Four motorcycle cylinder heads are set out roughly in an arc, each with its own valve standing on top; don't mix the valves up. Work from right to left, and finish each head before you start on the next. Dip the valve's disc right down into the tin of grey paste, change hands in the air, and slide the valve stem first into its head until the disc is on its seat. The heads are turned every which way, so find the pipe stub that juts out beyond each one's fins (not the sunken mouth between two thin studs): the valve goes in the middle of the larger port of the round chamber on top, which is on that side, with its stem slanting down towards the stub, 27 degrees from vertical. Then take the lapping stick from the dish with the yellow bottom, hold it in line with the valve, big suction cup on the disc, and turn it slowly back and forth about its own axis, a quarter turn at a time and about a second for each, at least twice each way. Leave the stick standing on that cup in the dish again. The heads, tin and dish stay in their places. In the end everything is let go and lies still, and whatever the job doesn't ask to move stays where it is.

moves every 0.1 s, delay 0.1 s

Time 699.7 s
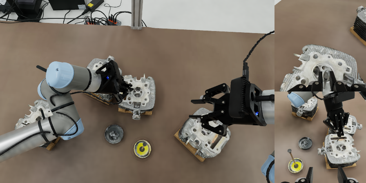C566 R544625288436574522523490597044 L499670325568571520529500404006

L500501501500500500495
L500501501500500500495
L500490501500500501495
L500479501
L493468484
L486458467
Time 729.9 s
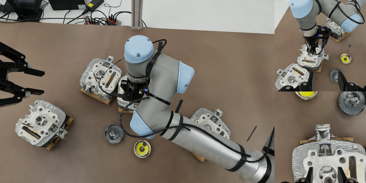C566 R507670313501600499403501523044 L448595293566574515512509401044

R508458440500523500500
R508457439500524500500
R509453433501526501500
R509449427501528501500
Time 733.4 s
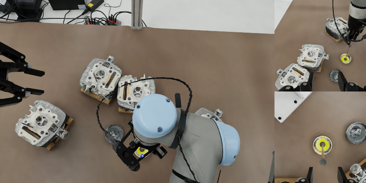C566 R511658268500600500432500573044 L448595293566574515512509401044

R503541498
R503525498
R502513499
R502507500
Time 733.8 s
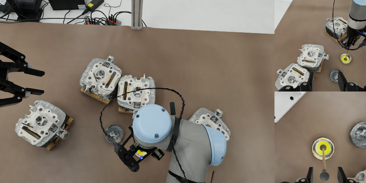C566 R511667267500600500432500573044 L448595293566574515512509401044

R501504500
R501503500
hold
hold
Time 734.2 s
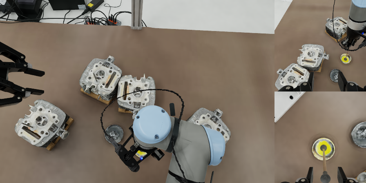C566 R511669267500600500432501573044 L448595293566574515512509401044

hold
hold
hold
R500499500500500500460
R500499500500500500460
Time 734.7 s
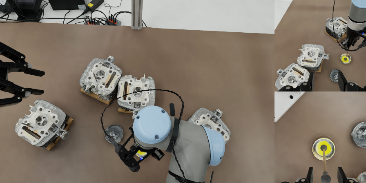C566 R511669267500600499432501573044 L448595293566574515512509401044

R500499500500500500460
hold
R500499500501500501471
R499498500501500501485
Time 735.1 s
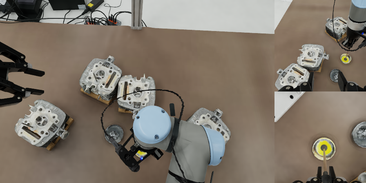C566 R512669267501600499432501573015 L448595293566574515512509401044

R499494500501500501485
R500490500500500500485
R500479500
R501468500
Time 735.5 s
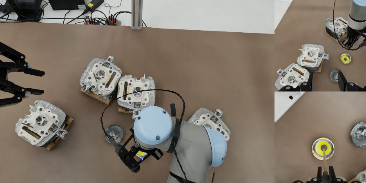C566 R512667267500600500432500573015 L448595293566574515512509401044

R499458519497507498490
R498452537495514497490
R497449554493520496490
R497447566492525495490
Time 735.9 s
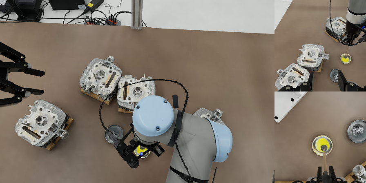C566 R511657272502600498437503577015 L448595293566574515512509401044

R496446572491527494490
R497458557493522495490
R497458558493522495490
R497457559493523495490
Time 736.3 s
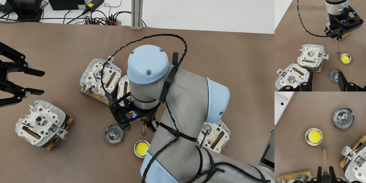C566 R510646287505599490454511588015 L448595293566574515512509401044

R497453565492525494490
R496449571491527494490
R496447574490528494490
R497458558492522495490
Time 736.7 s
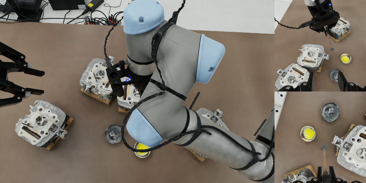C566 R510635303507598483473519595015 L448595293566574515512509401044

R497458558492522495490
R497456560493523495490
R496453566492525495490
R496449571491527494490
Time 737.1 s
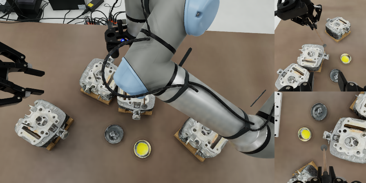C566 R509625317507597475492526596015 L448595293566574515512509401044

R497459556493521496490
R498471539495515497490
R499482522497509499490
R499490511499505499490
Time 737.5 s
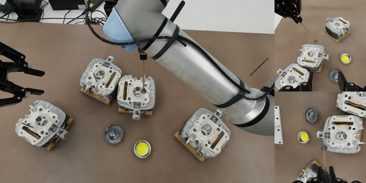C566 R508617329506595469508531595015 L448595293566574515512509401044

R500495506
R500497503
R500498502
hold
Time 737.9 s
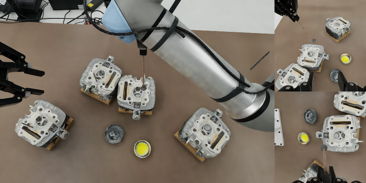C566 R508615331505595468511531594015 L448595293566574515512509401044

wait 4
R498506503499502500490
R495522514497509499490
R492543528494518497490
R492564540491527495490
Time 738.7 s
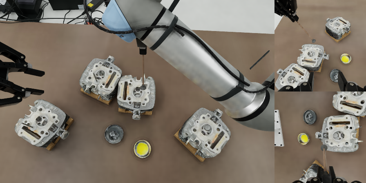C566 R508617333504594467516532593015 L448595293566574515512509401044

R494577546489533493490
R499580544488534492490
R503568535490529493490
R504548523493520495490
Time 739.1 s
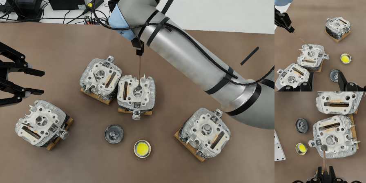C566 R506635344500591458541539583015 L448595293566574515512509401044

R503529513496512497490
R502516507498506499490
R500507503499503499490
R500503502
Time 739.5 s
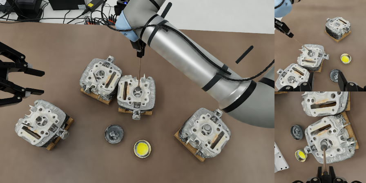C566 R507642347498589455550540577015 L448595293566574515512509401044

hold
hold
hold
hold
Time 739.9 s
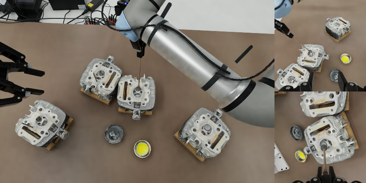C566 R507642347498589455551540576015 L448595293566574515512509401044

hold
R500503498
R500506497499500501490
R500509496
R500512495
R500513495
R501512495
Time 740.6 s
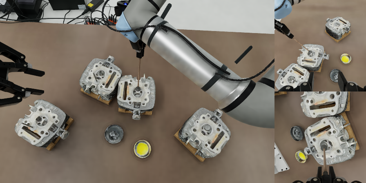C566 R507644347497589454550541576015 L448595293566574515512509401044

R501510495
R501509495
R501509495
R501509495
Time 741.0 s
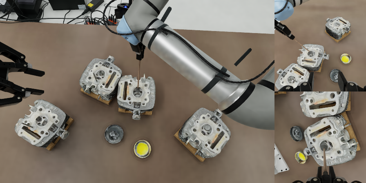C566 R507645346497589454550541576015 L448595293566574515512509401044

R501509496
R501509496
R501508496
R501508496
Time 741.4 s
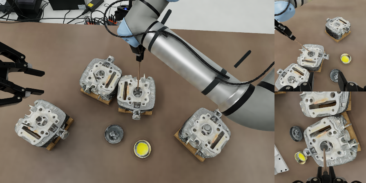C566 R507647345497589454550541576015 L448595293566574515512509401044

R501508495
R501508495
R501507496
R501507496
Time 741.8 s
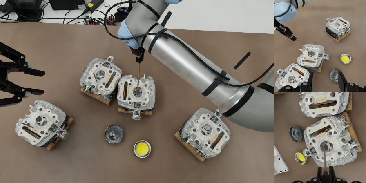C566 R507648344497589454550541576015 L448595293566574515512509401044

R501507497
R501506497
R501506497
R501506497
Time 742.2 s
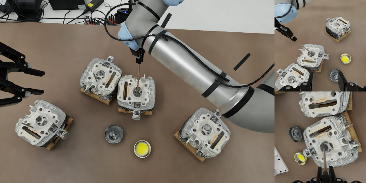C566 R506649344497589454550541576015 L448595293566574515512509401044

R502507496
R502507496
R502507496
R502507496
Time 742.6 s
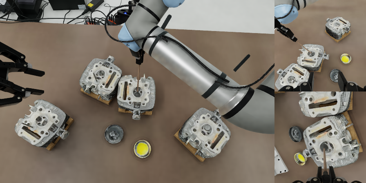C566 R506650344497589454550541576015 L448595293566574515512509401044

R501506497
R501506497
R501506497
R501506497
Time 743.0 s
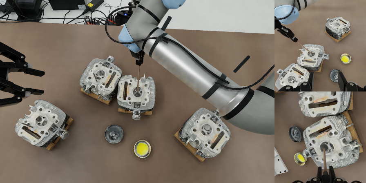C566 R506651343497589454550541576015 L448595293566574515512509401044

R502506497
R502505497
R502504498
R502503498
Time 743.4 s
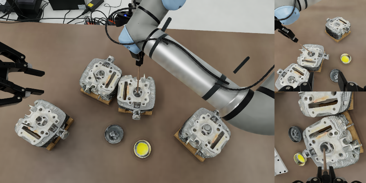C566 R506651343497589454550541576015 L448595293566574515512509401044

R501503498
R501503498
R501502499
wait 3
R501501500499508496490
R500501500499516492490
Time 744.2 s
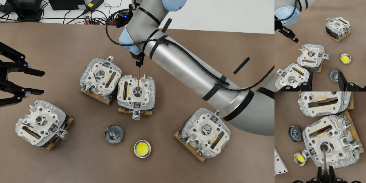C566 R507652343497589454551541576015 L448595293566574515512509401044

R500501500498532484490
R500501500498545477490
R501501500498557471490
R501501500498565467490
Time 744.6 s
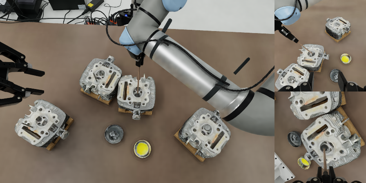C566 R506652343496589454570535562015 L448595293566574515512509401044

R501501500498570465490
R501501500498572464490
R501501500498572464490
R501501500498571464490
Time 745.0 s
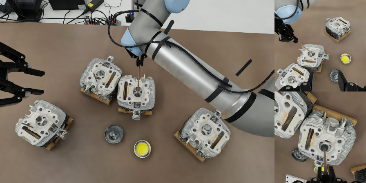C566 R507652343496589455599511513015 L448595293566574515512509401044

R501501500498562468490
R500501500498554473490
R500501499499529485490
R500501499499508496490
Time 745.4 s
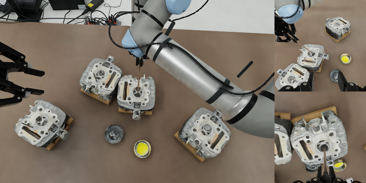C566 R507652343496589455588482457015 L448595293566574515512509401044

R500501499500481509490
R500501499501462519490
R500501499501446527490
R500500499501437532490
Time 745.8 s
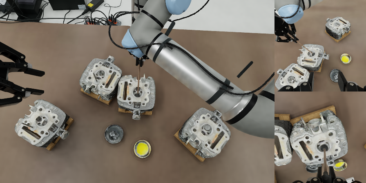C566 R507652343496589455596491473015 L448595293566574515512509401044

R500500500501431535490
R500500500501429536490
R500500500501429536490
R500500500502430536490
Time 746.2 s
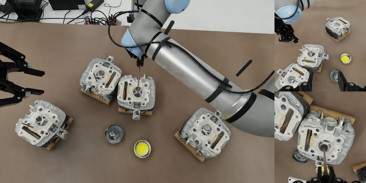C566 R507652342496589454594519529015 L448595293566574515512509401044

R500500500500500500490
R500500500500500500490
R500499500
hold
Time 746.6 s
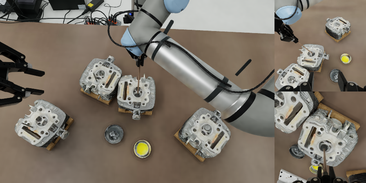C566 R507652342496589454593520532015 L448595293566574515512509401044

hold
hold
R500499500500490505490
R500499500501481510490
R500499500502464519490
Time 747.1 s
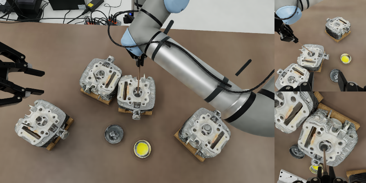C566 R507652342496589454591522535015 L448595293566574515512509401044

R500499500502451525490
R500499500502448527490
R500499500502448527490
R500499500501469516490
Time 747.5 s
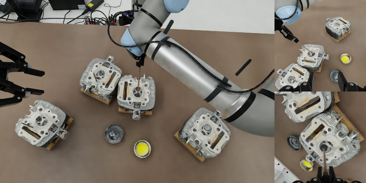C566 R507652342496589454565537566015 L448595293566574515512509401044

R499499500500490505490
R499500500499517491490
R499500501498537481490
R499500501498553473490
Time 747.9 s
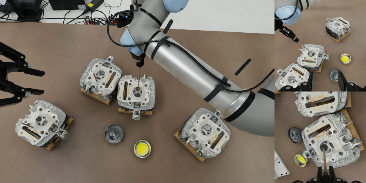C566 R507652342496589454561538569015 L448595293566574515512509401044

R499500501497563468490
R499500502497568465490
R499500502497571463490
R500501502497571463490
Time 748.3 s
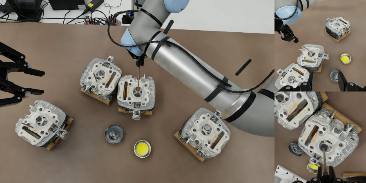C566 R507652342496589454592521533015 L448595293566574515512509401044

R500501502497570463490
R500500502497562468490
R500500501498553472490
R500500501499529485490
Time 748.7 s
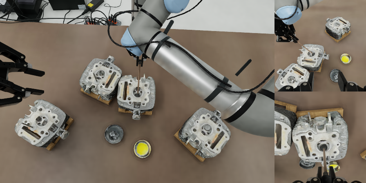C566 R507652343496588453595489471015 L448595293566574515512509401044

R500500500500508496490
R500500500501482510490
R499500500502462520490
R499499499502446528490
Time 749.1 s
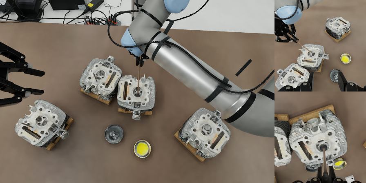C566 R507652343496589454594487468015 L448595293566574515512509401044

R499499499503437533490
R500499499503431536490
R500499499503429537490
R500499499503429537490
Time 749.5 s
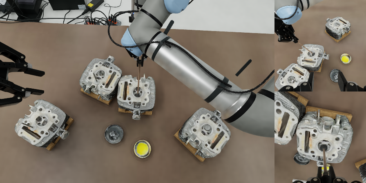C566 R507652342496589454597515521015 L448595293566574515512509401044

R500499499503430536490
R500499499503439532490
R500499500502447528490
R499499500501471515490
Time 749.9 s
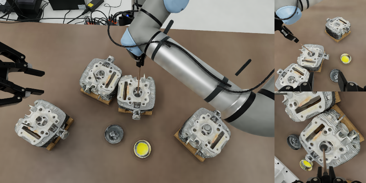C566 R507652342496589454569535563015 L448595293566574515512509401044

R499499500500492504490
R499499501499519491490
R499500501498538480490
R498500501498554472490
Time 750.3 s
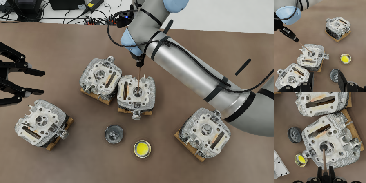C566 R507652342496589454561538569015 L448595293566574515512509401044

R499500501497563467490
R499500502497568465490
R499500502497571463490
R500500502497571463490
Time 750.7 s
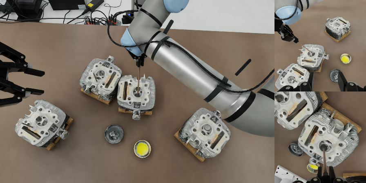C566 R507652342496589454592521533015 L448595293566574515512509401044

R500501502497570464490
R500501501498561468490
R500501501498553472490
R500500501499529485490
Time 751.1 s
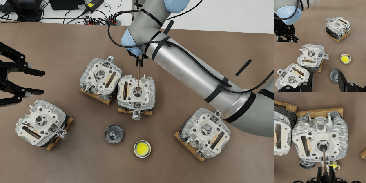C566 R507652343496589454595489471015 L448595293566574515512509401044

R500500501500508496490
R499499500501481510490
R499499500502462520490
R499499499502446528490
